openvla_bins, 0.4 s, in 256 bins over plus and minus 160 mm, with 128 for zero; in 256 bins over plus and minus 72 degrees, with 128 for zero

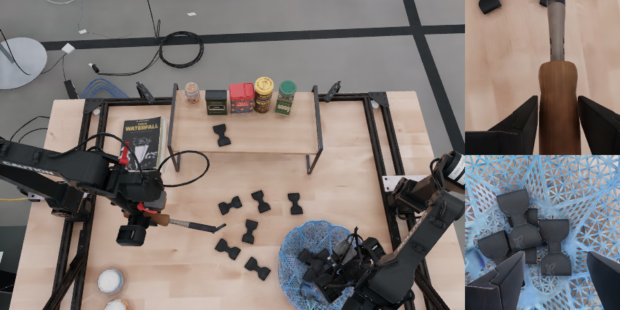R 267 278 933, -22 6 97, 81 -54 22, 47. L -192 154 896, 34 52 78, -12 85 -51, 30. Camera 1033, 0 -42 -91

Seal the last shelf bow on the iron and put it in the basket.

73 66 117 137 127 138 152 128 128 128 128 128 128 0
